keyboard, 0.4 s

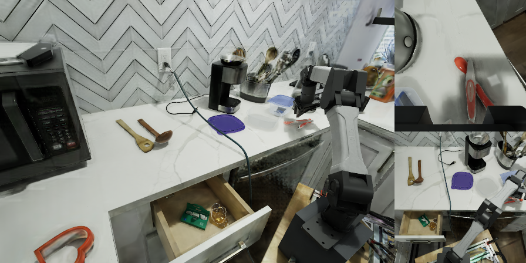R 532 422 876, 38 87 32, 9 31 -95, 23. Camera 474, 3 53 85, 100 -5 0

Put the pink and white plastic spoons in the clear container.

> a1 f10 s2 k1
